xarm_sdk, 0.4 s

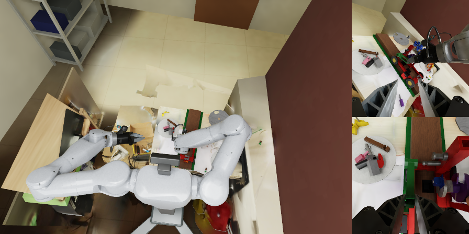R 357 -67 107, 45 -4 -89, -10 -100 -1, 12. L 285 174 247, 34 -84 -43, -63 -54 56, 29. Camera -155 -47 1355, 48 3 -88, 10 -99 2
right.set_servo_cartesian([357.3, -66.8, 107.3, -179.6, -26.9, -5.8])
right.set_gripper_position(123)
left.set_servo_cartesian([284.6, 174.0, 246.9, 127.6, -45.1, -6.8])
left.set_gripper_position(299)

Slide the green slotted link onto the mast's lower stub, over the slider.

right.set_servo_cartesian([357.0, -70.7, 106.8, -180.1, -27.0, -5.8])
right.set_gripper_position(0)
left.set_servo_cartesian([284.6, 174.0, 246.9, 127.5, -45.1, -6.8])
left.set_gripper_position(306)
